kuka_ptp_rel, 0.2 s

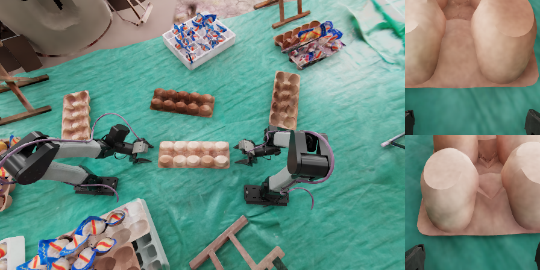R joints -3 98 31 -37 -58 -102, 175 -267 38, -8 85 -52, 100 6 -6, 70. L joints -32 87 18 12 43 42, 159 167 26, -2 -79 -61, -100 -3 7, 71. Camera -67 -127 888, 37 4 -93, 6 -100 -2

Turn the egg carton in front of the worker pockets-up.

R: PTP_REL {A1 3.69, A2 1.32, A3 -2.51, A4 9.83, A5 -0.21, A6 6.71}
L: PTP_REL {A1 -2.68, A2 5.50, A3 0.47, A4 7.55, A5 -1.42, A6 -2.36}
L: GRIP(70.3)
